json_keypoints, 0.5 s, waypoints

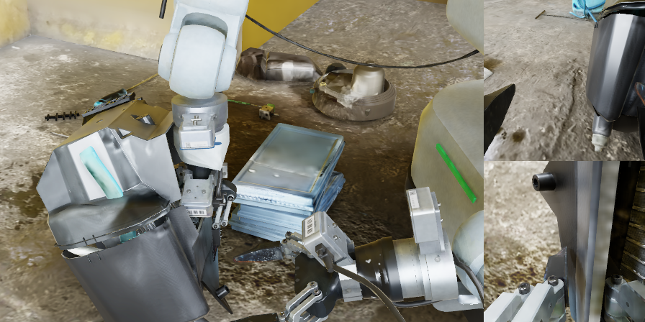R 418 57 118, -2 13 -99, 99 -9 -4, 18. L 396 249 225, 95 -15 -27, -15 -99 4, 101. Camera 426 757 708, -7 -85 -52, -100 7 2
{"right": {"points": [420.9, 41.0, 237.4, 399.2, 58.3, 119.1, 436.6, 54.8, 117.7]}, "left": {"points": [282.1, 267.4, 257.7, 387.1, 189.0, 227.4, 405.1, 308.9, 222.5]}}

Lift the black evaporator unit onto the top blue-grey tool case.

{"right": {"points": [365.3, -61.5, 337.3, 350.6, -45.7, 218.8, 370.6, -45.9, 218.0]}, "left": {"points": [282.3, 267.2, 257.8, 387.4, 189.0, 227.6, 405.2, 309.0, 222.6]}}
